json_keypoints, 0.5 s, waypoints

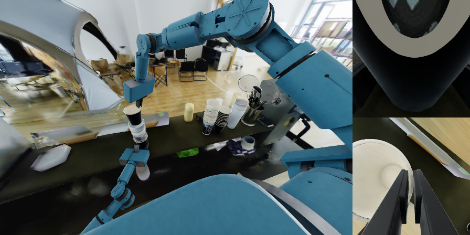R 596 -45 307, 28 19 -94, 52 -86 -2, 5. L 572 -7 24, 86 -49 -17, -49 -87 0, 67. Base. Head -23 40. Camera 54 -24 645, 70 -31 -64, -40 -92 1
{"right": {"points": [563.3, -68.4, 419.5, 589.9, -34.2, 306.9, 603.1, -55.9, 306.3]}, "left": {"points": [468.9, 51.1, 43.8, 550.3, -45.2, 23.6, 593.3, 30.8, 23.6]}, "base": [0.0, 0.0, 0.000], "head": [-0.401, 0.696]}

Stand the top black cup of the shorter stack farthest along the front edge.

{"right": {"points": [563.3, -66.8, 441.2, 591.1, -33.1, 328.8, 603.4, -53.3, 328.3]}, "left": {"points": [468.2, 50.4, 44.3, 551.3, -43.5, 23.6, 591.9, 29.7, 23.7]}, "base": [0.0, 0.0, -0.001], "head": [-0.397, 0.694]}
